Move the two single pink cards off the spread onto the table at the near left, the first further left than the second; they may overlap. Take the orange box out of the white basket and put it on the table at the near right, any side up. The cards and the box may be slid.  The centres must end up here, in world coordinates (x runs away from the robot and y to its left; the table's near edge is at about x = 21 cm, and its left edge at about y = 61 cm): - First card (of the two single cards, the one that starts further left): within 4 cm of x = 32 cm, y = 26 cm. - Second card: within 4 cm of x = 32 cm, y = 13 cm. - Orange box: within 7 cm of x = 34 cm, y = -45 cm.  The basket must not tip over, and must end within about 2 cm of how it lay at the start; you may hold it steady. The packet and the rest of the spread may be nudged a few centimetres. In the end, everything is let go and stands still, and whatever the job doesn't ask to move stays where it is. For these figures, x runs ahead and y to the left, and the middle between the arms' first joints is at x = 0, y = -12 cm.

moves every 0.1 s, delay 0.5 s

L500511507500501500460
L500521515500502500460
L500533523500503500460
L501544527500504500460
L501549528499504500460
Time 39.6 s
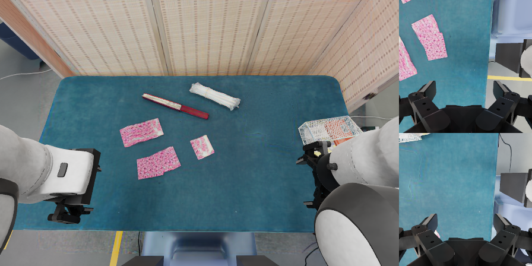C567 R559615265499600501499501400085e559532145 L434619261501600497502497400085e434531146

L501551528499505500460
L501551528499505500460
L501550528499505500463
L501537520499504500472
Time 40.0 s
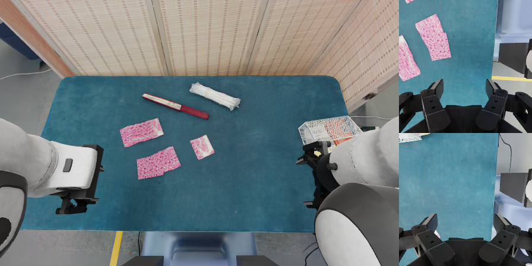C567 R559615265499600501499501400085e559532145 L434623267501600499501499400055e434529152

L501535521499504500480
L501535525499505500489
L501539530500505500500
L501532524499504500500
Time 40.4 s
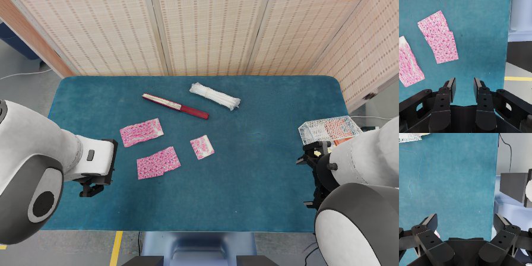C567 R559615265499600501499501400085e559532145 L434636275501600499498499400020e434525165

L500536525499504500500
L500538527499504500499
L500542531500505500499
L500534524499504500499
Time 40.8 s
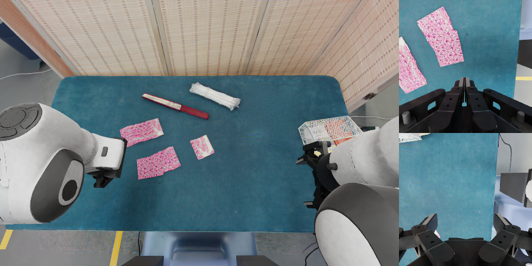C567 R559615265499600501499501400085e559532145 L434647281500600499495499400002e434523179

L500538524499504500499
L500540525500504500499
L500537524500504500499
L500540522500504500499
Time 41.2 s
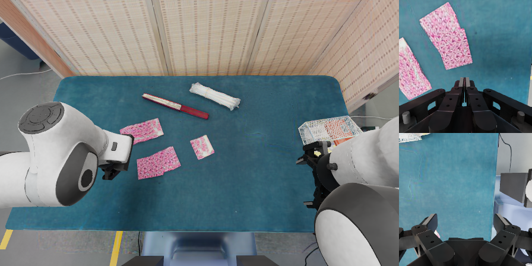C567 R559615265499600501499501400085e559532145 L435655286500600500493500400002e434524190

L501539520500504500499
L501537518500504500499
L501528514499503500499
L501525512
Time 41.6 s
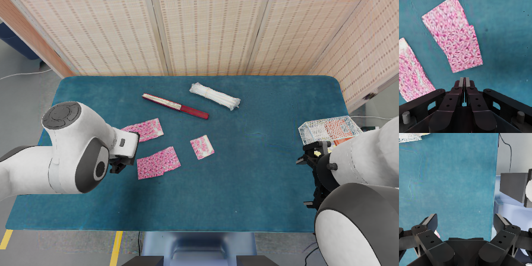C567 R559615265499600501499501400085e559532145 L435664292500600500490500400002e434526203

L500522511
L500520509
L500519508
L500518507
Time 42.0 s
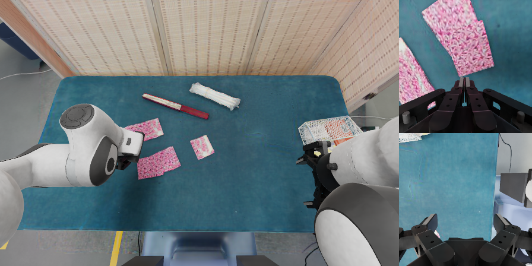C567 R559615265499600501499501400085e559532145 L435673296500600500488500401002e434530213

L500517506
L500517506
L500517506
L500514505
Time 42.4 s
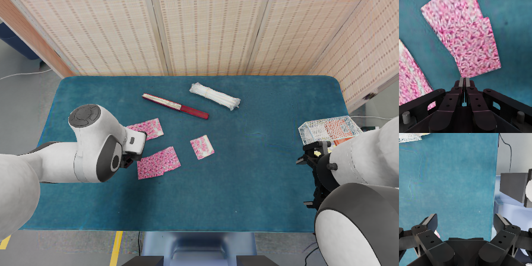C567 R559615265499600501499501400085e559532145 L435677298500600499488499401002e434532218

L501511504
L501509504
L501507503
L501506503
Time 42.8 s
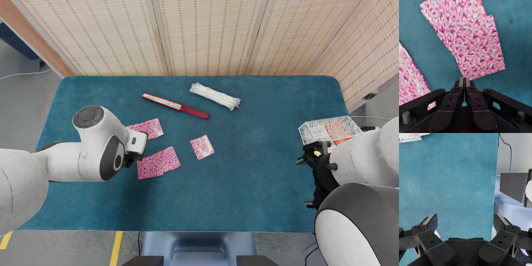C567 R559615265499600501499501400085e559532145 L435680299500600499487499401002e434534221

L501506502
L500506502
L500505501
L500503501
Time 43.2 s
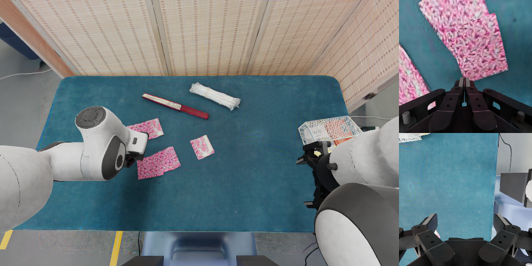C567 R559615265499600501499501400085e559532145 L435682300500600499487499401002e434534223

hold
hold
hold
hold
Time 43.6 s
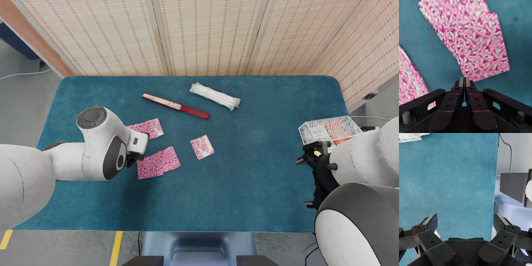C567 R559615265499600501499501400085e559532145 L435683300500600499486499401002e435535224

hold
hold
hold
hold
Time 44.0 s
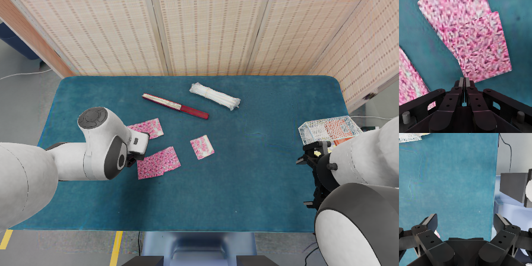C567 R559615265499600501499501400085e559532145 L435684300500600499486499401002e435536224

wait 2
L501501493
L503504487
L505506481
L506508477
L506508474
L506507474
L506506474
L506505474
L507504473
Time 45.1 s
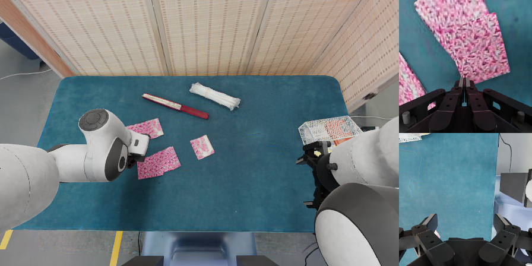C567 R559615265499600501499501400085e559532145 L436686297500600499486499401002e435536224

L507503473
L505501472
L503502469
L495502469
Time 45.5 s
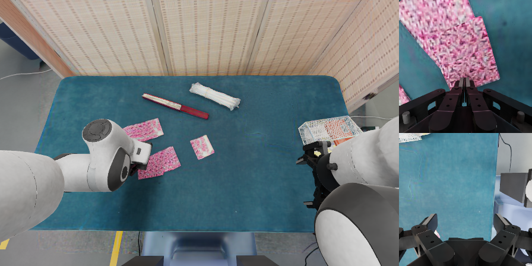C567 R559615265499600501499501400085e559532145 L437688292500600498485498401002e436535224

L488502469
L479502469
L471502468
L466502468
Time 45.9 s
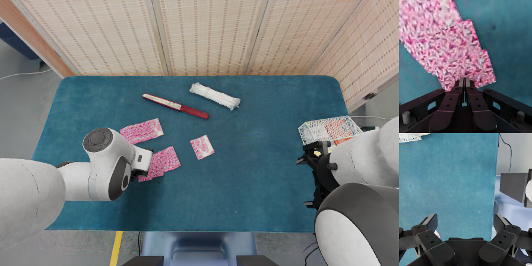C567 R559615265499600501499501400085e559532145 L438689287500600500484500401002e436534222

L464501469
L464501470
L465501471
L467501471
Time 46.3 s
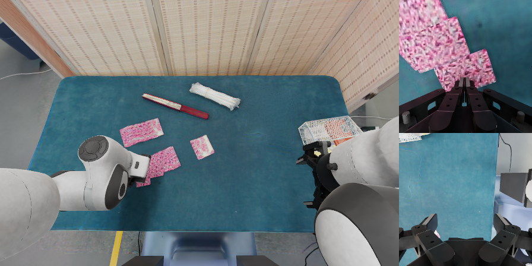C567 R559615265499600501499501400085e559532145 L434689282500600500486500401002e435533220

L467501471
L468501471
L468501471
L470501473
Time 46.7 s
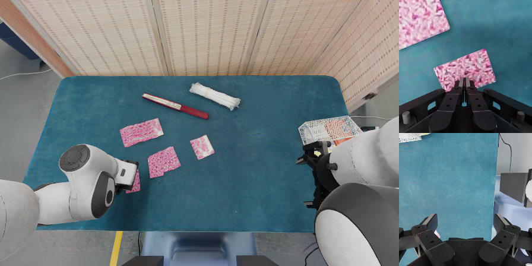C567 R559615265499600501499501400085e559532145 L423689276500600500486500401002e431532218

L474501475
L478501477
L486501482
L489501484
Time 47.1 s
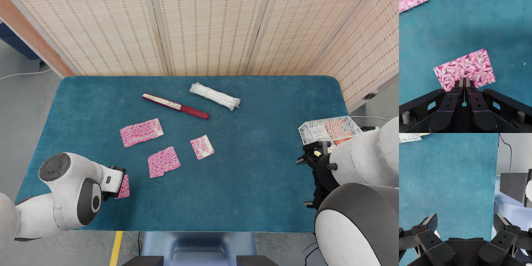C567 R559615265499600501499501400085e559532145 L414689271500600500486500401002e427531216

L491501485
L491500485
L491500485
L491500485
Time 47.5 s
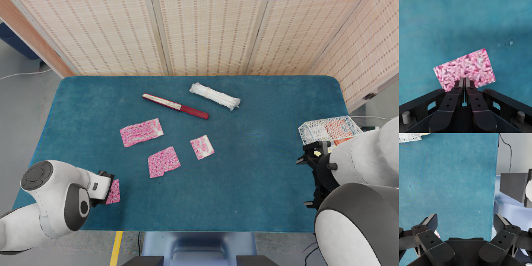C567 R559615265499600501499501400085e559532145 L406689267500600499486499401002e425531214

L491500485
L492500486
L494500487
L497500489
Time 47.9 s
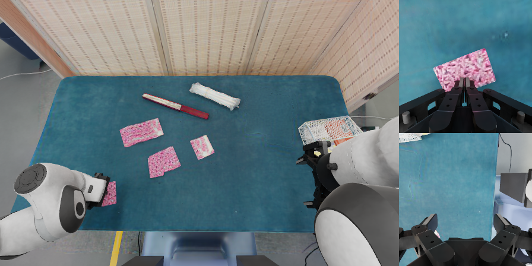C567 R559615265499600501499501400085e559532145 L403689265500600499486499401002e424531214

L499500490
L500500490
L500500491
L500500491
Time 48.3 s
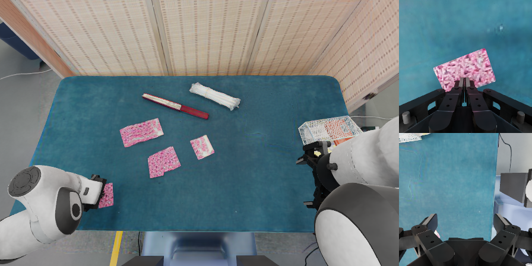C567 R559615265499600501499501400085e559532145 L401689264500600499486499401002e423531213

L500500491
L501500493
L502500496
L502500500
L502500502
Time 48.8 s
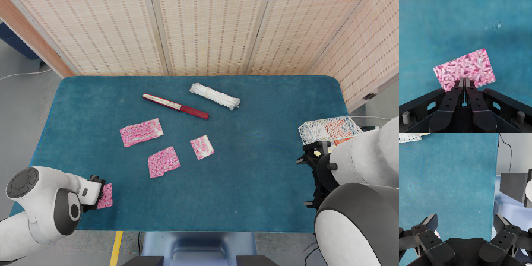C567 R559615265499600501499501400085e559532145 L401689263500600499486499401002e423530213

L502500502
L501500502
L500500502
L500500502
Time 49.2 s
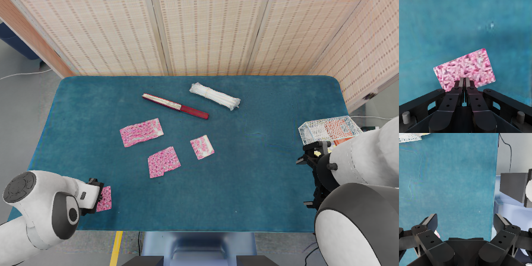C567 R559615265499600501499501400085e559532145 L401689261500600499487499401002e422530212

hold
hold
hold
hold
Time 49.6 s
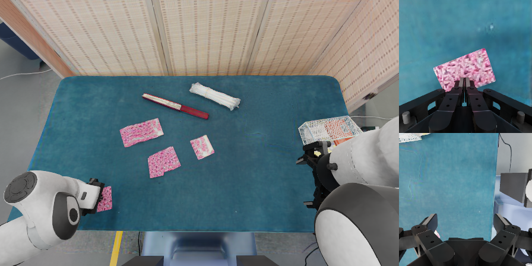C567 R559615265499600501499501400085e559532145 L401689261500600499486499401002e423529211

L500492504
L500483506
L503476510
L507471513
L519473519
L530476524
L531483522
L534487524
L534489525
L535490527
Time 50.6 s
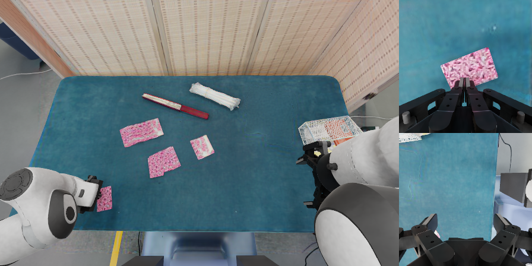C567 R559615265499600501499501400085e559532145 L402684264500600501486501401002e425528207

L537492529
L538494530
L536497529
L535502530497498501499
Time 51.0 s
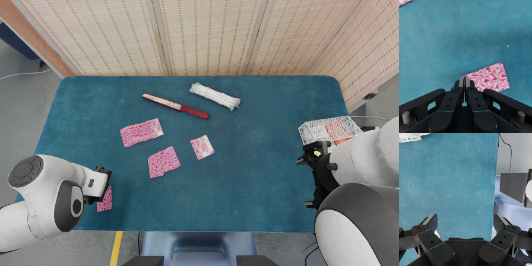C567 R559615265499600501499501400085e559532145 L413679272500600501486501401002e429527205

L535506531497498501499
L530509527497498501499
L531511528497498500499
L529512528496499501499
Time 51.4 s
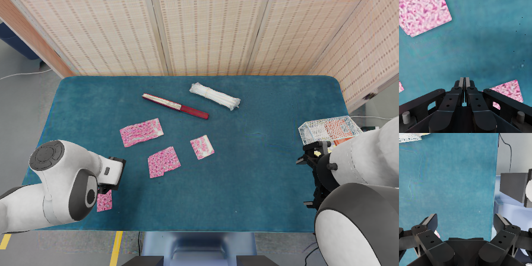C567 R559615265499600501499501400085e559532145 L423677280500600502486502401002e431527206

L527512527496499501499
L519510521497499501499
L516510518497499501499
L513509515497499501499
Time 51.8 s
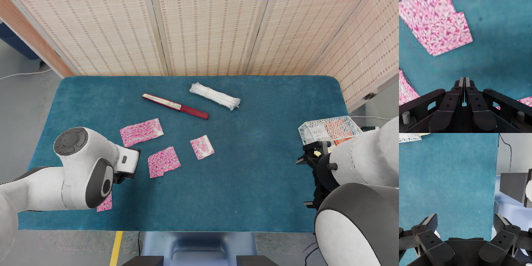C567 R559615265499600501499501400085e559532145 L434677287501600503487503401002e433529211

L512508514497499501499
L511507513497499502499
L510507512497499502499
L509506511497499502499
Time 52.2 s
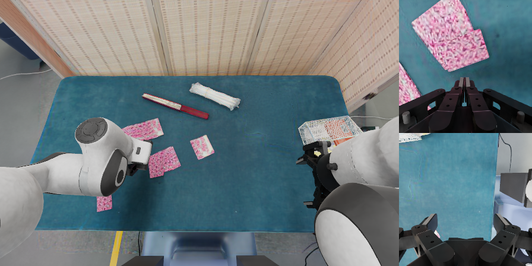C567 R559615265499600501499501400085e559532145 L441679294501600502487502401002e434531216

L508506510497499502499
L507506509497499502499
L506506509497499502499
L504505507497499502499
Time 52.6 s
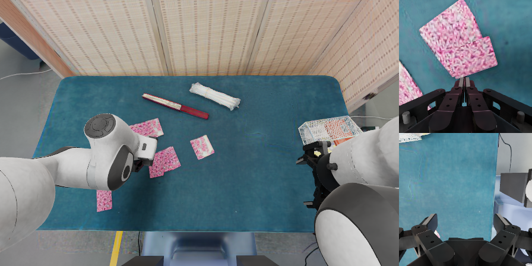C567 R559615265499600501499501400085e559532145 L445680297501600502487502401002e435533220

L502504506497499502499
L500504504497500502499
L499503503497500502499
L499503503
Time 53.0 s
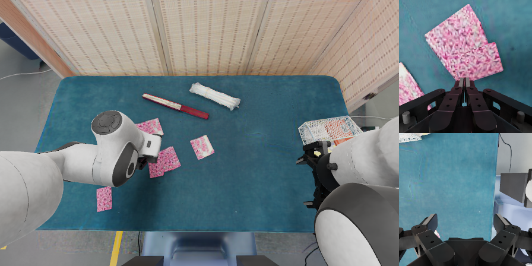C567 R559615265499600501499501400085e559532145 L447681299501600502487502401002e436534221

L499503503
L499502503
L499502502
L499502501
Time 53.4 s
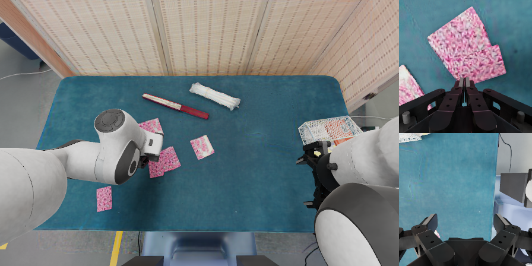C567 R559615265499600501499501400085e559532145 L448681299501600501487502401002e436534222

hold
hold
hold
hold
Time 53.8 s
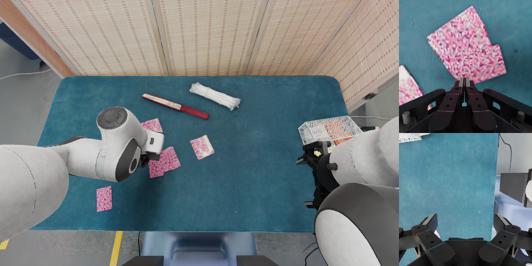C567 R559615265499600501499501400085e559532145 L448682300500600499487499401002e436535223

hold
L501501494
L502504488
L503507483
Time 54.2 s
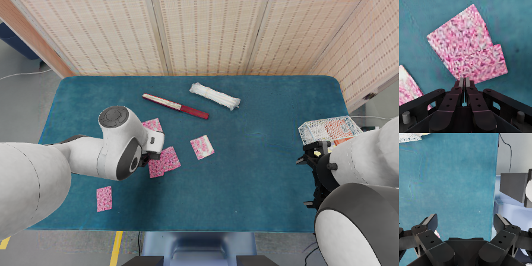C567 R559615265499600501499501400085e559532145 L448683300499600499488499401002e436535224

L503509478
L504510476
L503510476
L503509477503500499499
L503509477504500499499
L503508477504499499499
L503507477503499499499
L503505476
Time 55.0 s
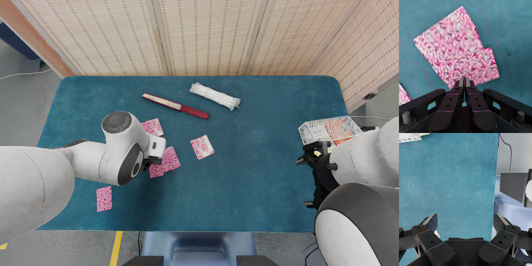C567 R559615265499600501499501400085e559532145 L449686294499600496487496401002e437535224

L503504476503500500499
L499502473
L496503468
L489503462
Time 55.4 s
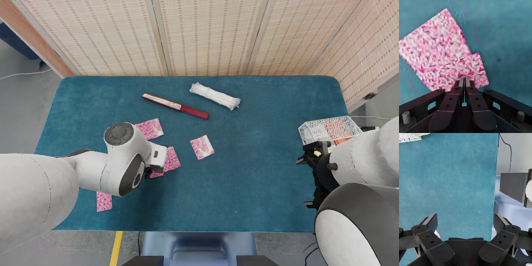C567 R559615265499600501499501400085e559532145 L450689288499600497488497401002e437535224

L483503458
L478503455
L475502453
L473502453
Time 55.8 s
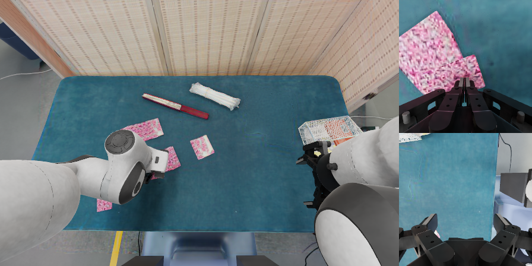C567 R559615265499600501499501400085e559532145 L450689285499600499488499401002e438534222

L472502453
L473502456
L475502459
L478502463
